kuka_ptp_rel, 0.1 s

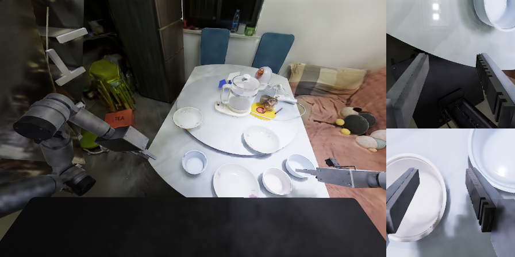R joints 83 -42 -50 -129 77 104 16, 349 -436 117, 48 26 -84, 8 -96 -26, 36. L joints -122 -83 126 -137 -58 123 -69, 389 171 151, 2 -47 -88, -23 -86 45, 36. Torso joints 533. Base. Head 0 50. Camera 144 0 622, 64 0 -77, 0 -100 0

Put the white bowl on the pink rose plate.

R: PTP_REL {A1 -0.84, A2 -1.08, A3 -0.55, A4 0.00, A5 -1.57, A6 -0.97, A7 -1.18}
R: GRIP(35.8)
L: GRIP(36.1)
